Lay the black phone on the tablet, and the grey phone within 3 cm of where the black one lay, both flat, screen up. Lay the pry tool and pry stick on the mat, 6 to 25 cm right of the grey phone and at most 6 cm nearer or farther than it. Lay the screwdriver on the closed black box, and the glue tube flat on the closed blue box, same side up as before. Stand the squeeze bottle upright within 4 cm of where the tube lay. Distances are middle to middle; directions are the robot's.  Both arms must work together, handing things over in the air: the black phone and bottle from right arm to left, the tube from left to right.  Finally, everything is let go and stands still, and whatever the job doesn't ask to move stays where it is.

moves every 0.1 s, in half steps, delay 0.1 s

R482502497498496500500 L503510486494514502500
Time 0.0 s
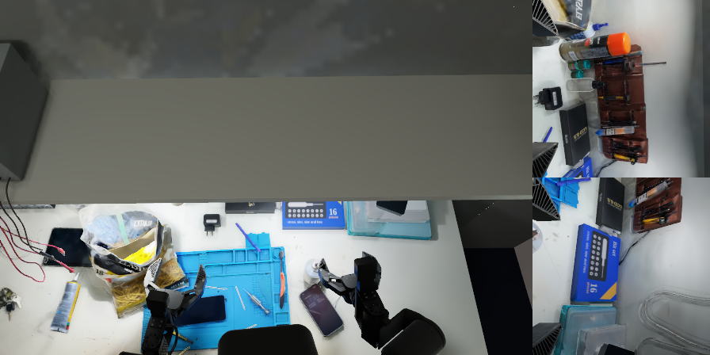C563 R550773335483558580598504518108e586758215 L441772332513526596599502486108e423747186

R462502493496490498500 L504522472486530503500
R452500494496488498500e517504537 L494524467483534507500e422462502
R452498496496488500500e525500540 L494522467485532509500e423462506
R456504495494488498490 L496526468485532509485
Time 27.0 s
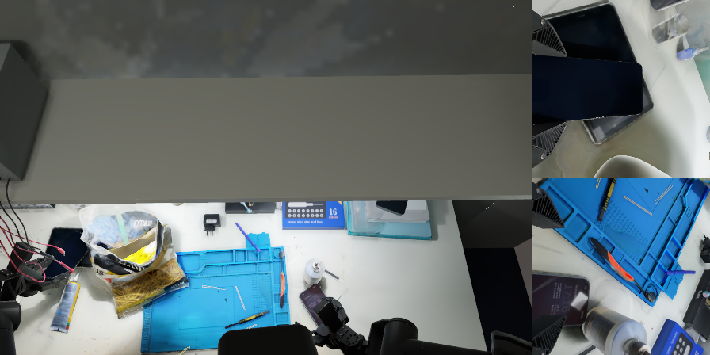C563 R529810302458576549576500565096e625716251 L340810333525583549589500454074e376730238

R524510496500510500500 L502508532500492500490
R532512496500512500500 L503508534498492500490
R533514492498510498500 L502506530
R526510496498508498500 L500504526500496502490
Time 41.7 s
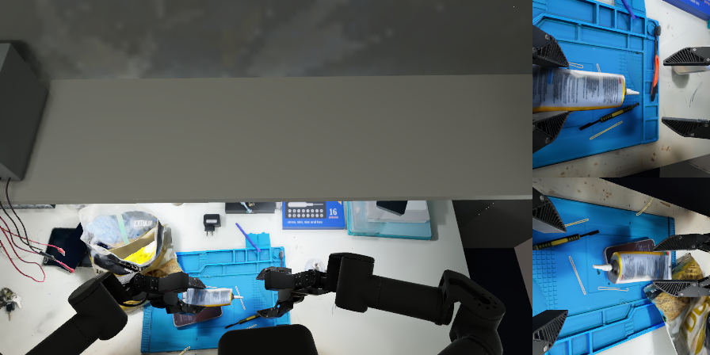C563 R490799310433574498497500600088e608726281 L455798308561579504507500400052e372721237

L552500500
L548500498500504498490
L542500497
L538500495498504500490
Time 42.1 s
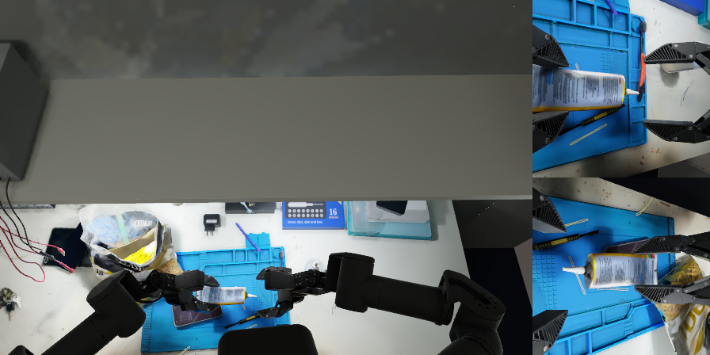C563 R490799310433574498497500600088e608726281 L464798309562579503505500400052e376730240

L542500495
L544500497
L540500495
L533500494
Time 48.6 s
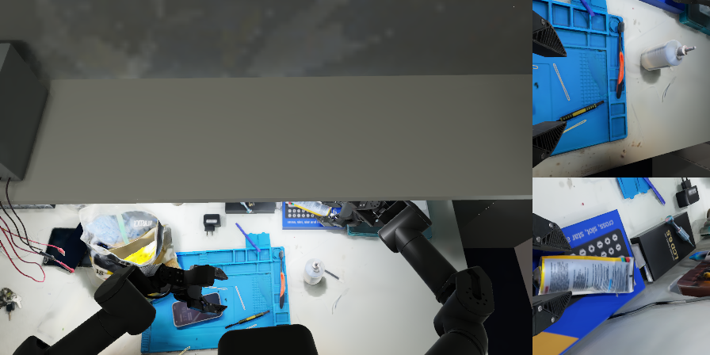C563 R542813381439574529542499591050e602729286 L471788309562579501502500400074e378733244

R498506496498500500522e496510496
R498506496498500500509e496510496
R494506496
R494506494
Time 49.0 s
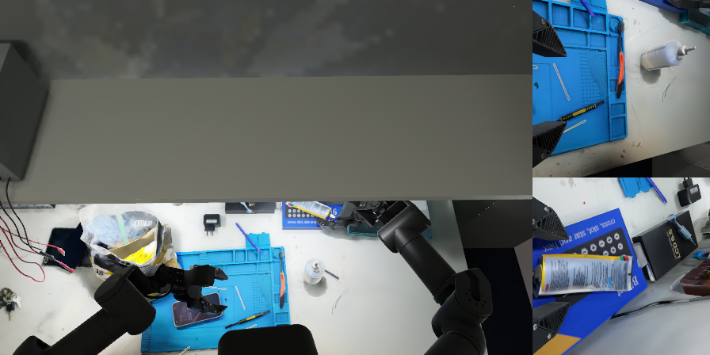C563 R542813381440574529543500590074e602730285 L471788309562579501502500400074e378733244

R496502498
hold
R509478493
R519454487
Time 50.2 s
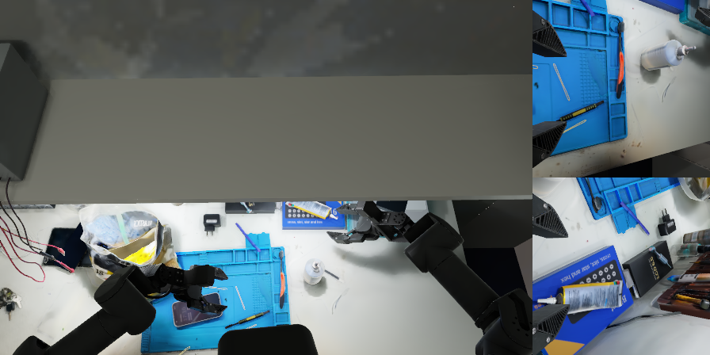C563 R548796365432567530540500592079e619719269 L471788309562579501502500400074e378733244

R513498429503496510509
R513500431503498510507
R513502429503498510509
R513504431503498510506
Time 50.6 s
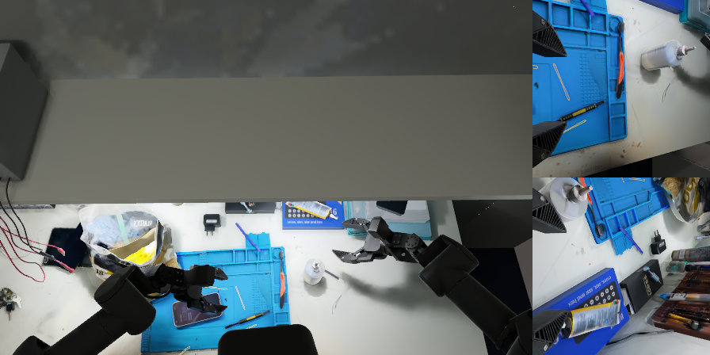C563 R549794351426559531538499593089e624714260 L471788309562579501502500400074e378733244

R511504437501498510509
R510506443501498508506
R510504451502498506506
R507504454500498506500
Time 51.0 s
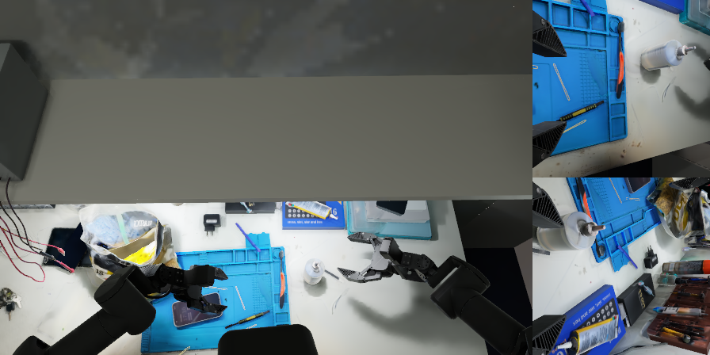C563 R551794340421553531536499593097e627710254 L471788309562579501502500400074e378733244

R505504460502498506500
R507504464
R498510468500500504500
R488510475502498506500
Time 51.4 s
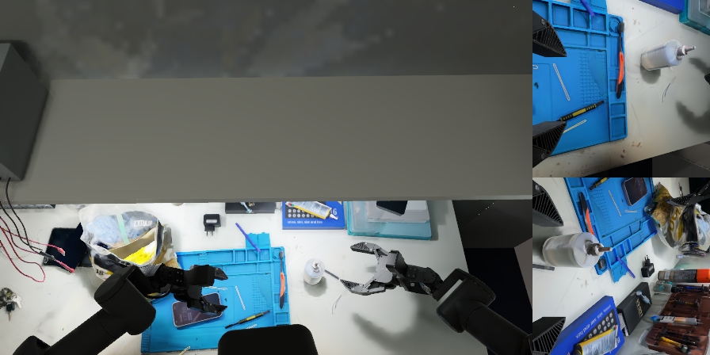C563 R551794333419549531536499593099e628708251 L471788309562579501502500400074e378733244

R484514477
R489512483500500502500
R489508485
R489508487500498504500
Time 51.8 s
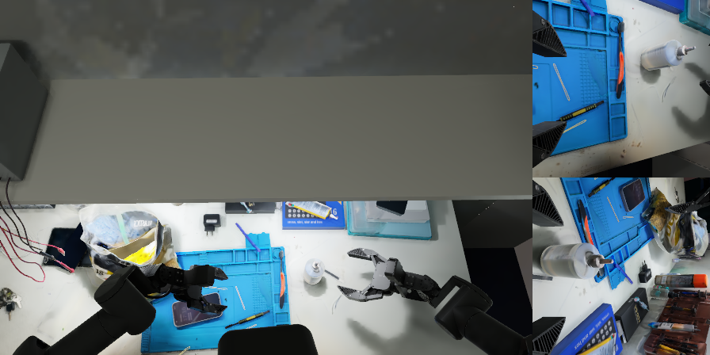C563 R549796329417546531535499594099e627709251 L471788309562579501502500400074e378733244

R489506487
R493508489
R493506489502500502500
R493504491
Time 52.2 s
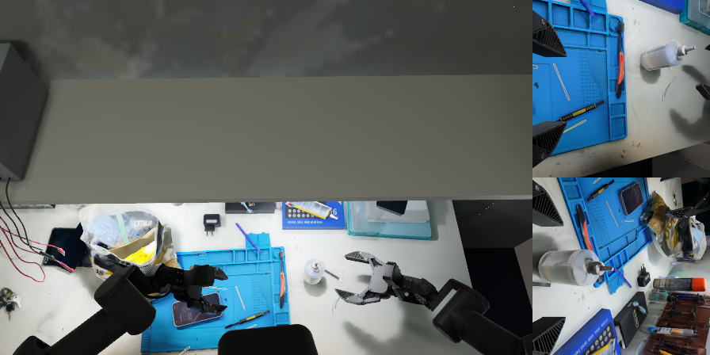C563 R547796327416544531534500594099e627710251 L471788309562579501502500400074e378733244

R498508494
R502504498
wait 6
R481512507
R461524513
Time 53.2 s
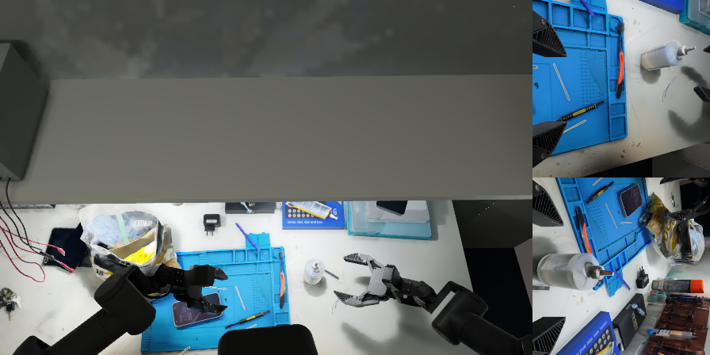C563 R546798326416544531534500594099e627712251 L471788309562579501502500400074e378733244

R447526516
R448524520
R454520519500498500500
R456518519
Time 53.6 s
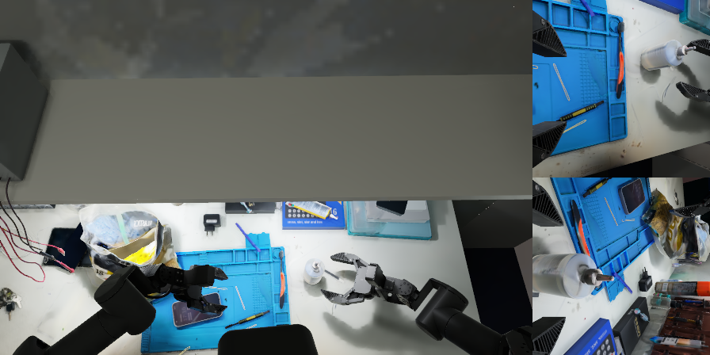C563 R537804329416544530534500594099e624719254 L471788309562579501502500400074e378733244

R467512518
R475506512
R489502509500502500460
R496500506500500500460
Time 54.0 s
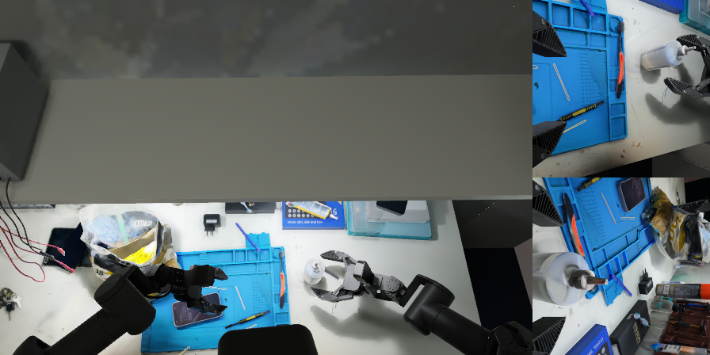C563 R531807331416545530534500594097e621724256 L471788309562579501502500400074e378733244

R498496504500500500460
R498496502500500502463
R498496502500500502477
R500498502500500500482
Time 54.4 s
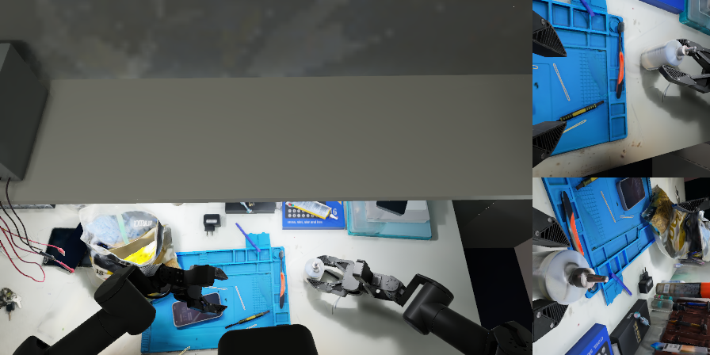C563 R531807331416544530534500594057e621724256 L471788309562579501502500400074e378733244

R498498502500500500483
R498496502502500500483
R496478502
R494460502
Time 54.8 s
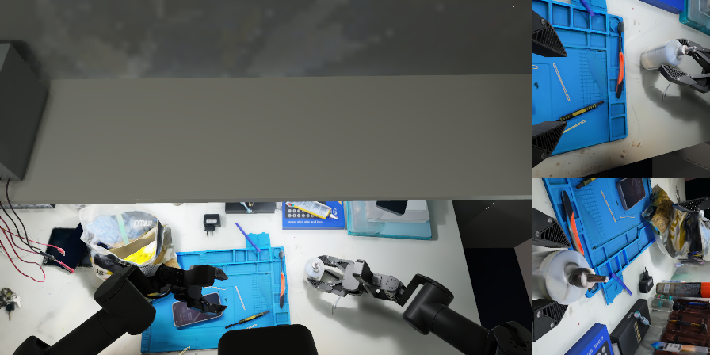C563 R530806331416545530534500594057e622723256 L471788309562579501502500400074e378733244

R487438509
R479426512
R483450511
R496482506
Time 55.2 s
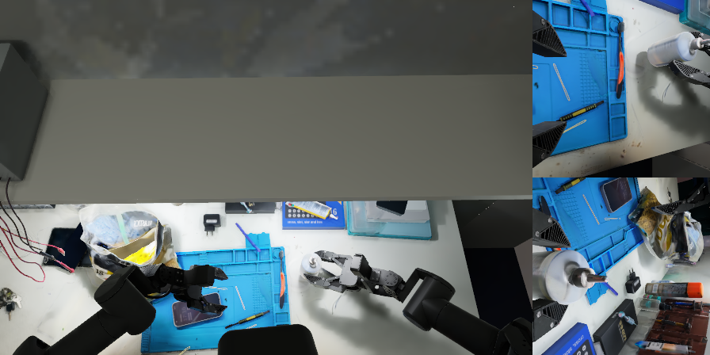C563 R527795332416544530534500594057e624718256 L471788309562579501502500400074e378733244

hold
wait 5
R479498480500492500490 L510508505501502490500
R459496461498482500490 L517514507501504482500
R446494450498478502490 L517522511498502478509
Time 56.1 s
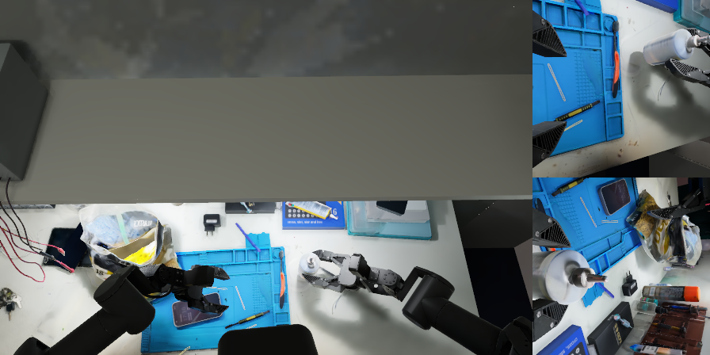C563 R525794330415545527530500595057e624717256 L473789309566576501500500400074e379734243

R444492452500480502490 L519522511498502478509
R444494452500480502490 L519522511500500480515
R443494456500480502490 L521522508500500480510
R447494464500482502490 L520522506497502482514
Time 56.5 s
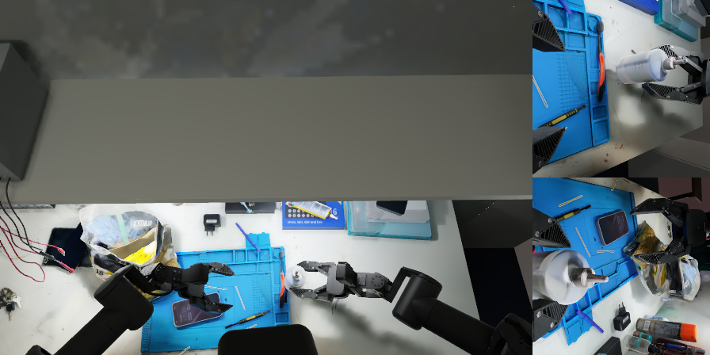C563 R514793320412545514516501599057e623720258 L477792312576564500499501400086e382739241

R450494468500486502490 L520522502497502486510
R453496480502490500490 L520518504497502488508
R453496486500494500490 L520516504499502488500
R456496495500496502490 L518514503499500490500
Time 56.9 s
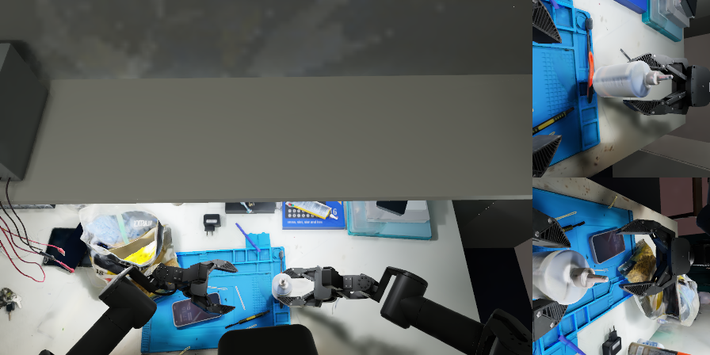C563 R505793315411545507508501600057e620723260 L481795313583556498497501400098e386744240

R460496495 L516516501499500492500
R460498497 L526520500499502492500
R456498499 L534522501499502492500
R460496499e481528507 L534520501499502492500
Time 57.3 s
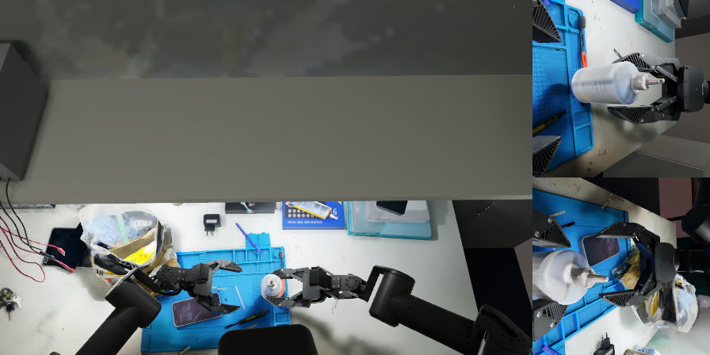C563 R497793315411544506507501600057e618727263 L485798313586550497497500400099e389748241

R466496499e484524503 L526518500498502494500
R472496498 L522514500
R478498496 L518512499500500496500
R482498499500498500490 L516510499
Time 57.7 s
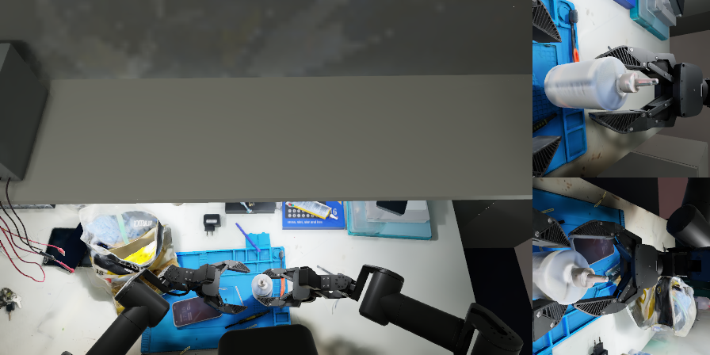C563 R491793314410544505507501600057e615731264 L490801314588547496496500400099e393751242

R484498499 L512512499498500498500
R484498501 L514510497
R484498499 L514508499500502496500
R486498501 L514508499
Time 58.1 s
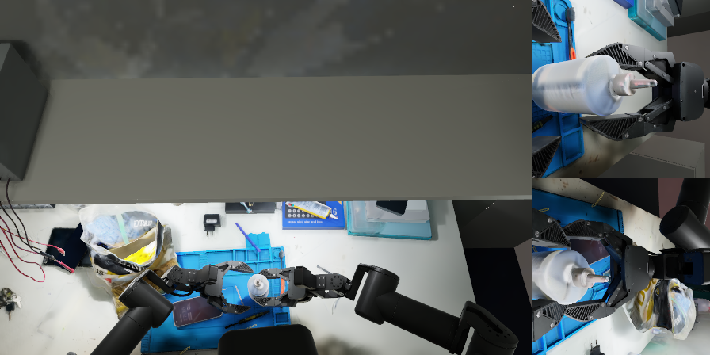C563 R488792314411544505506501600057e614732265 L492802314589545496496500400099e395753242

R490498499 L508508499498500500460
R494498500 L504504498498500500460
L502502498500500500460
L504500498500500500462
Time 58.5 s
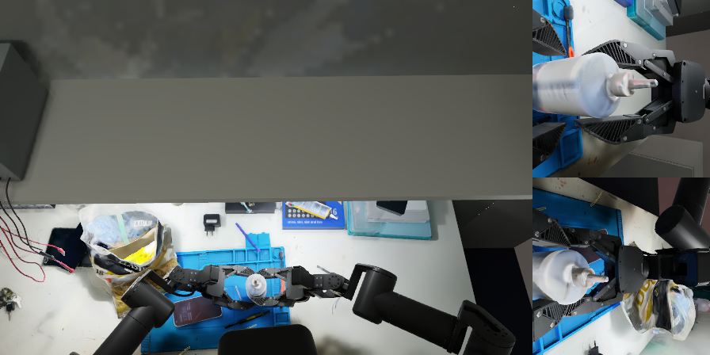C563 R487792314411544505506501600057e613733266 L493803314590544496496500400069e396754242

L504500498500502500476
L504500496500502500482
L504500496500502498483
L504502496500502498483
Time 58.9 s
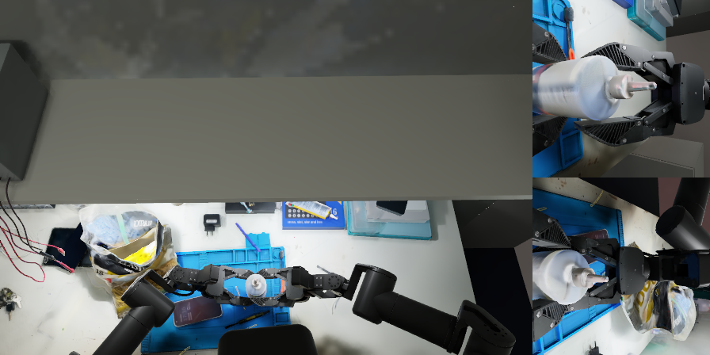C563 R487793314411545505506501600057e613733266 L493803314589544496496500400056e396754243

L504502494
L502500494
L502500494
L502500496
L502500496
L502500494
L502500494
L502500496
R498498500502498502523 L502500496
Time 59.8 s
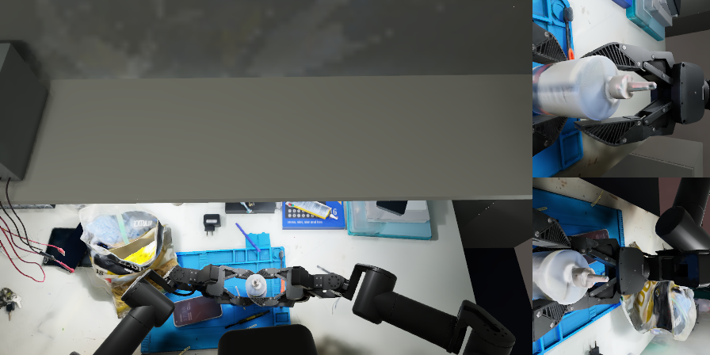C563 R487793314411545505506501600057e613733266 L493803315590544496496501400056e397754243

R498498500502498502523 L502500496
R498500500500500500519 L502500496
R504504500498502498507
hold
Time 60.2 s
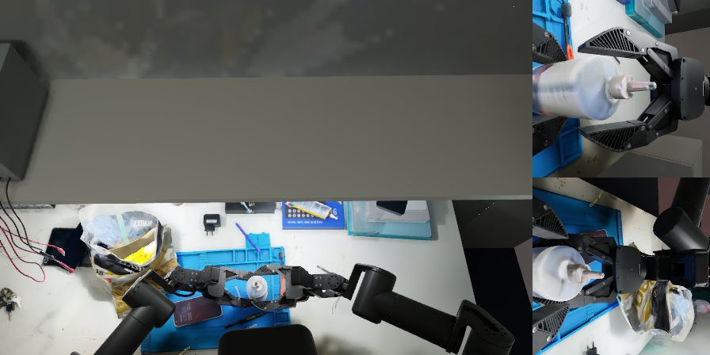C563 R487792314410544504505500600077e613733266 L493803313590544495495500400056e397754243

L498500504
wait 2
R514496499 L470498500500496502490
R526490498 L440496497500492502490
R530486500 L424494494500488500490
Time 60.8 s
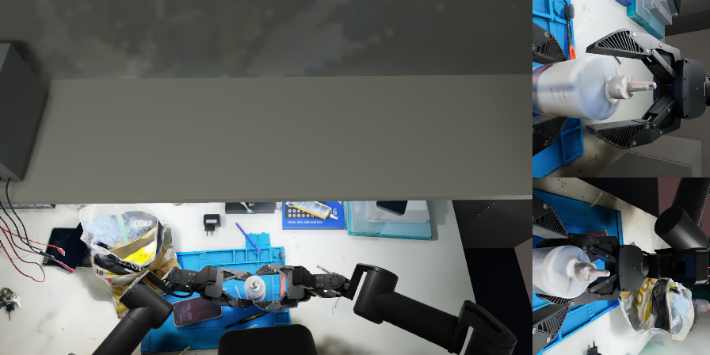C563 R488792314410544504505501600078e613733266 L492803313590544496495500400056e396753242

R530486500 L427494488500486500490
R530488502500502500500 L427494482500486502490
R532488504500504498500 L429492481500486502490
R530490506500506498493 L429492481500486502490
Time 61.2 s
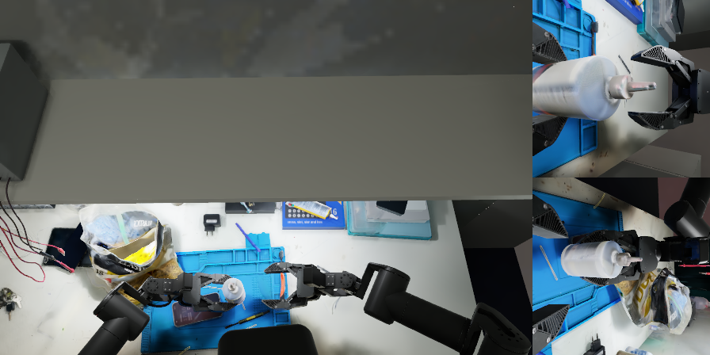C563 R495789315411544505506500600078e617728263 L475801311590544506506500400056e386744233

R529490514500508498493 L429492481500484500490
R519500519498512496490 L429492481500484500490
R512506529498514494493 L430494477498484502490
R498508528498514494491 L429494479498484502490
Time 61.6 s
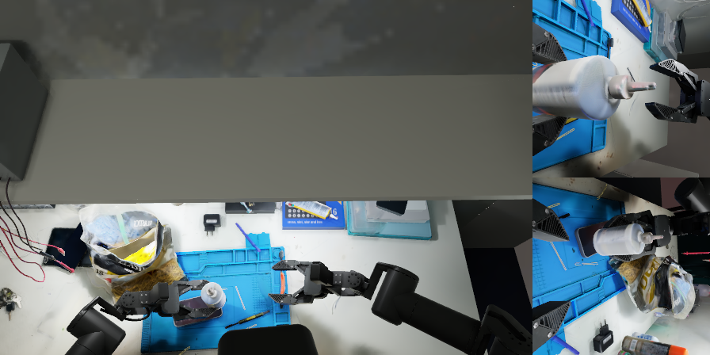C563 R500788319412547512513501599070e620724262 L461799308589543516518500402056e380734225

R490508529500514496493 L429494479500484502490e485454459
R482508525500512498491 L427496478500482502490e491460455
R484512527498512496494 L427494480498482502490
R484512529498512496491 L425496480498482502490
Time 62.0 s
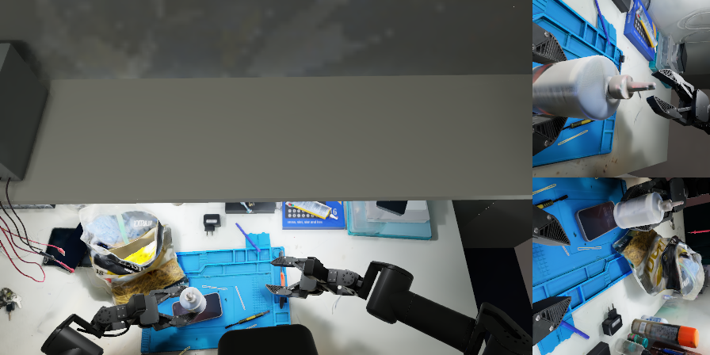C563 R499790324415550519522500598062e618726263 L449797305586543526529501404056e376725218

R484512529498512496494 L425496482500482502490
R486514529498514496491 L425498482500482500490
R484512529498514496494 L425498484500482500490
R484512529498512496491 L425498486498480502490
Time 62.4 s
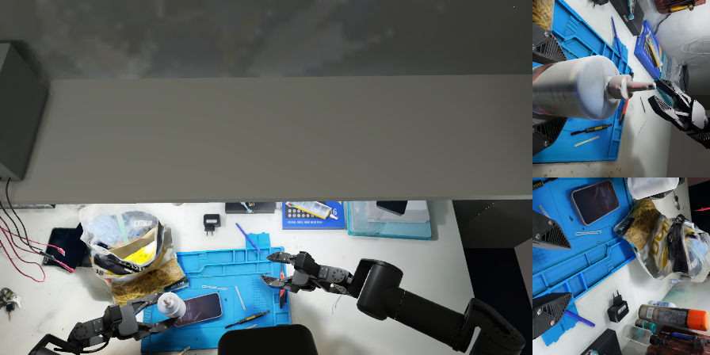C563 R496794330420554527533501595052e615730266 L433796301582543538542500409056e377720208

R484512529498512496494 L427496486498482502490
R484514529498512496491e473530508 L425496486500482502490
R484514527498512496494e473532508 L425498488500480502490
R484514527498514496491 L425498490500480500490
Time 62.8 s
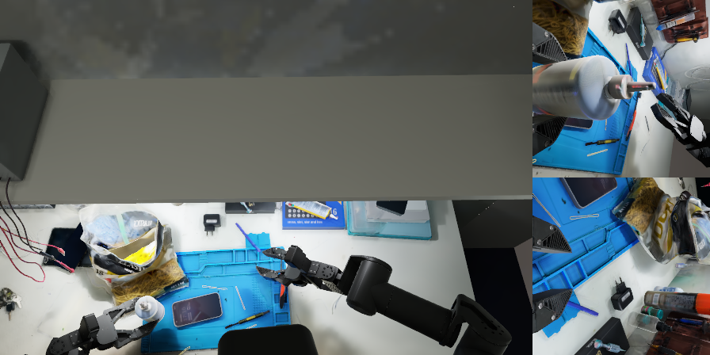C563 R493797336425557533541500591043e610735269 L418795298576544548554500416056e380718201

R484516525496512496494 L424500492500482500490
R482514525496512498491 L422504496500480502490
R484512529498512498494 L424506498500480502490
R484512525498510496495 L426508502500480500490
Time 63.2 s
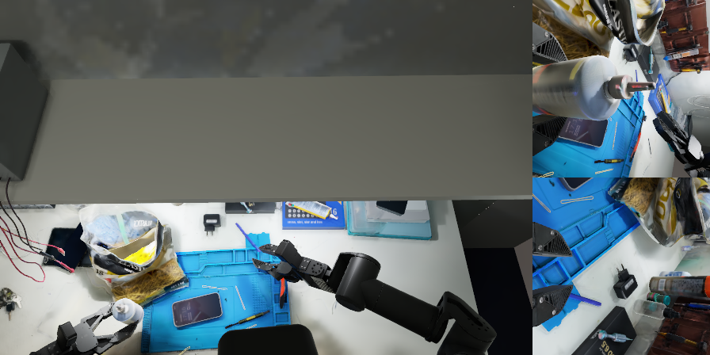C563 R491800341429560538548501588035e605739271 L405795297569544557563500423056e383718197

R486512523498510496500 L425508506500480500490
R486508521498510498500 L425510510502480502490
R487510519498510498500 L427512510502480502490e510524501
R488510521498508498500 L429514513500480500490
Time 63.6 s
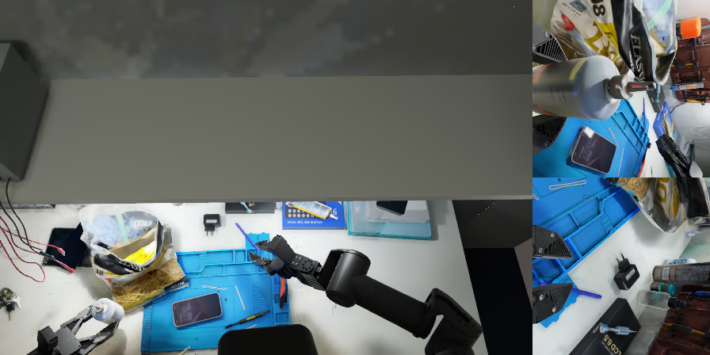C563 R488803346435562543555500583031e600743273 L389797298559544567575500434056e384721196

R489510519498508498500 L429516515500480500490
R490508519498508498500 L431518517500482500490
R489506515498506498500 L433522515500480500490
R491506515498508498500 L439520515500482500490
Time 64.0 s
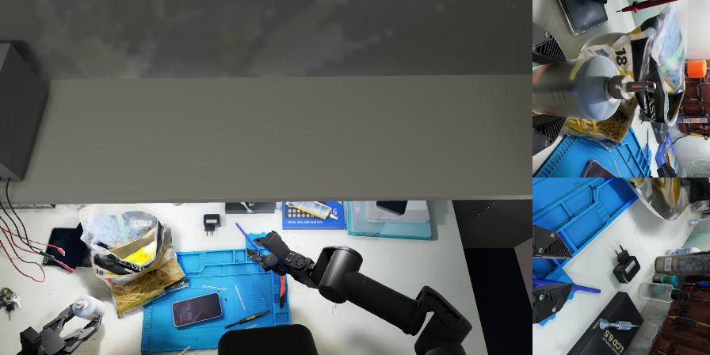C563 R487805349438564546560500580031e595746275 L374800301549544575584501445056e385725199

R491506515498508498500 L445518514500484500490
R491508513498506500500 L451518512498486500490
R491506513498506500500 L455518513498486500490
R493506512498506498500 L461516513500488500490
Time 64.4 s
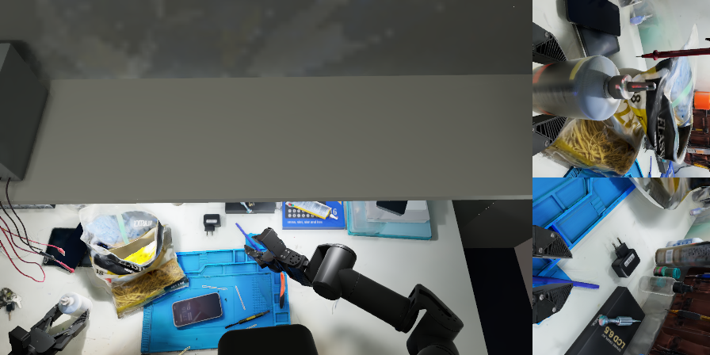C563 R485806352441565548564500577031e591747277 L362804304540544580589501455056e385729202

R491506509 L467514512500490498490
R493506512498504498500 L471512510500492498490
R493506512498506498500 L475512508500494500490
R487508519498510498500 L473512510500492500490
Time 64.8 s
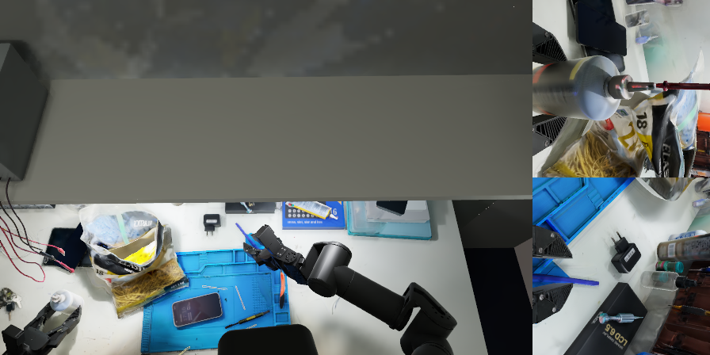C563 R484808354444567549566500575031e589748278 L356806305535544583592501461056e385732205

R486512523496510498500 L473512512500492500490
R484512521496510498500 L475512510498492500490
R488508521498510498500 L479510508498494500490
R489508513498506500500 L483508507500496500490
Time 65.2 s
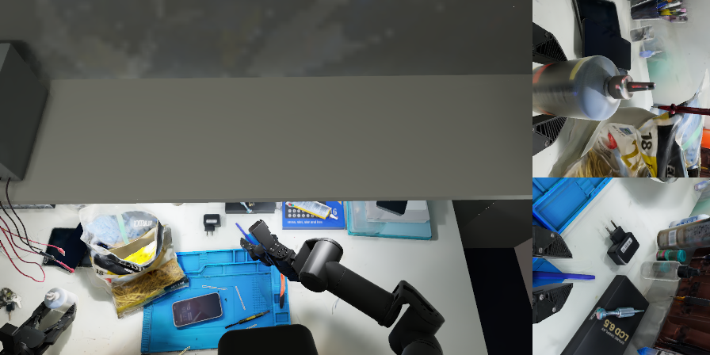C563 R482810359449569552572500570031e582750280 L350808308529544585594501467056e385734208

R493506512498504500500 L488508505
R493506512498506498500 L492506503500496500490
R491504511e476510500 L492506503
R491504509498504500500 L492506503498498498490
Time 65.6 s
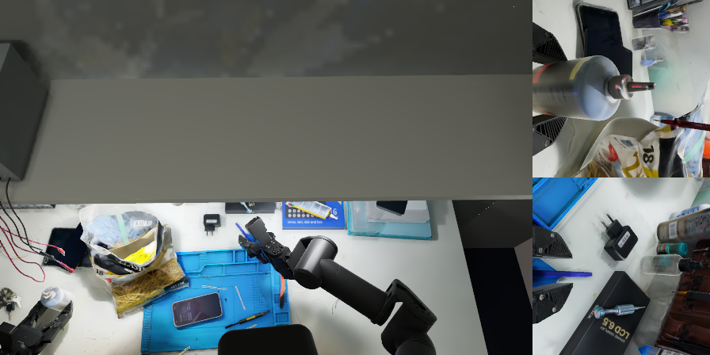C563 R481812361452570553574500567031e579751281 L347809309527544586595501470056e385735210

R496508506498506500500 L492508503498498500490
R496506502 L496504502
R496504498
hold
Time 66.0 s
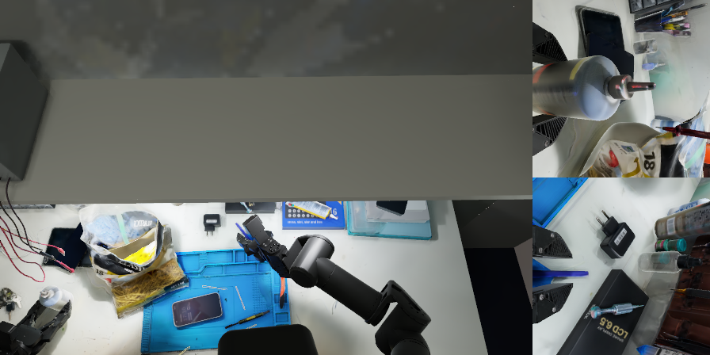C563 R480812363453570554576500565031e575753281 L345809309525544586596501471056e385736211

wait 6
R493522510498504498500 L500520502502500498490
R485546519496508498500 L500538504
R485544513 L502536504
R489532507 L500522506
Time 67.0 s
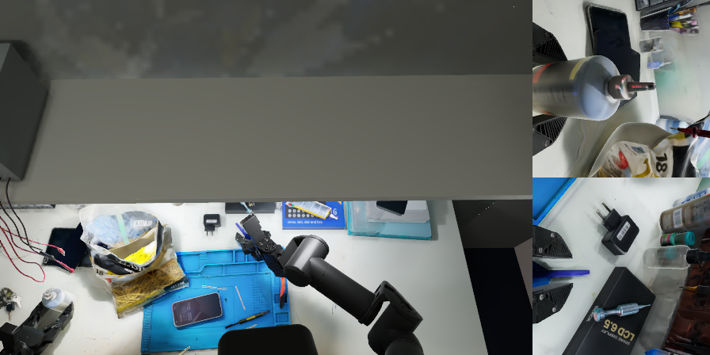C563 R478818365456571555578500562031e571754281 L345815309526544586596500471056e386740215

R498516506500500500469 L500510504502498500523
R498504502500500500469 L502504502502498500523
R502500500500500500479 L502500500500500500519
R504502500500500498493 L502500500500500498507
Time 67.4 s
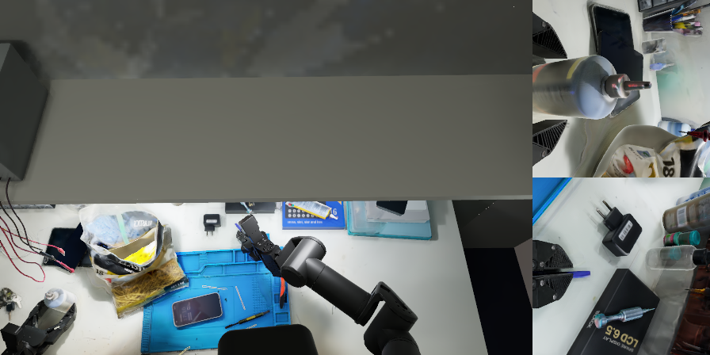C563 R477821365456571555578501562008e569754281 L345817309525544586596501472074e387742217

R504502500500500498493
R502502500500500498493
hold
hold
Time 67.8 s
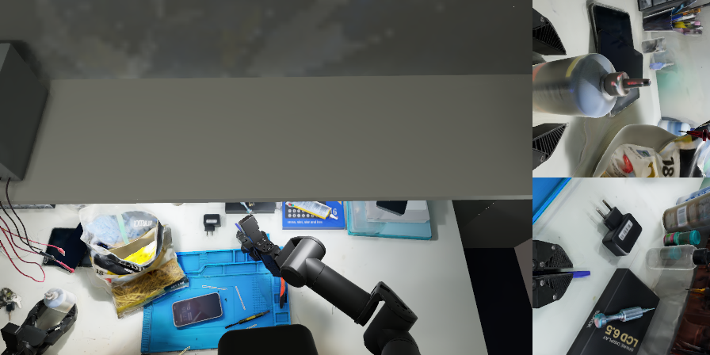C563 R477820365456571555578501562008e569754281 L345817310525544586596500471077e387742217

R504480498 L494486479
R504460498 L487472459
R502428500 L482460450
R502410500 L484454453
R500438504 L489462465
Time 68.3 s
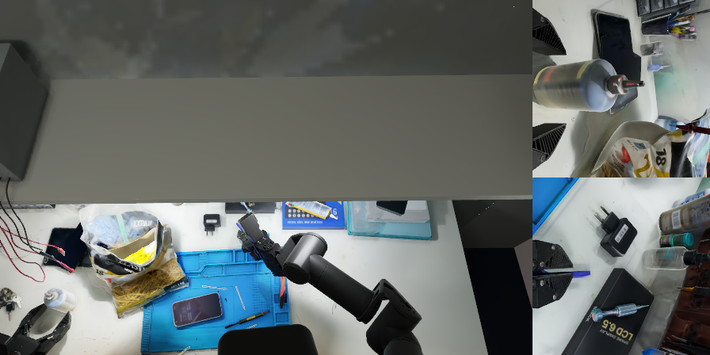C563 R478815364457573554578500562008e571753282 L344812303525543587596500472077e387739212

R497474508 L492474477
R500496502 L495480488
R500496502 L495482492
R500496502 L494484494
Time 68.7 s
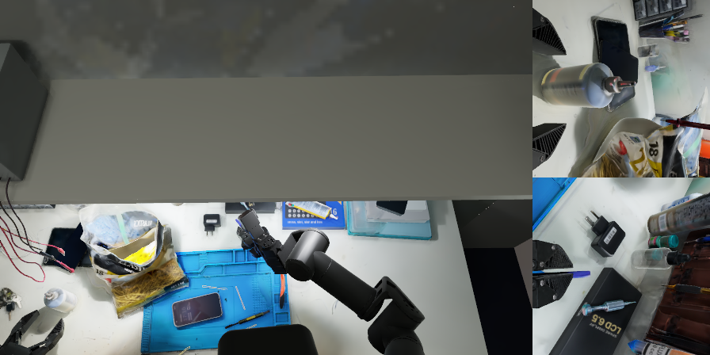C563 R478807364457572555578500562008e572753282 L342807297525544586596500472077e386734206

R498496502 L494484494
R498496502 L494486494
R498496502e508494505 L494486496
R498496500e510492507 L496488498
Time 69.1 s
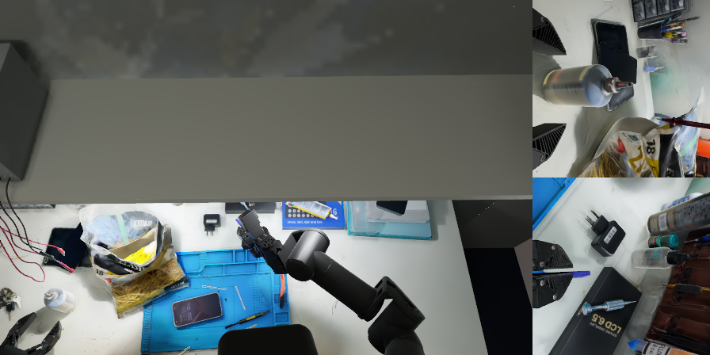C563 R478807364457572555578500562008e572753282 L342805296526544586596500472077e386732204

L498490500
L498494502
L498494504
L498494504
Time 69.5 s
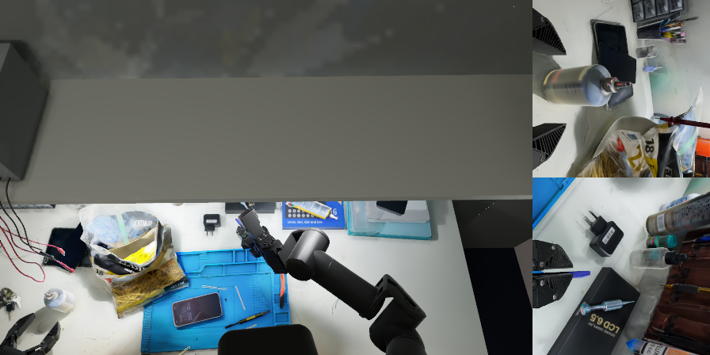C563 R478807364456571555578500562008e573752283 L342804295526544586596500472077e386731204

L498494504
L498496502
hold
hold
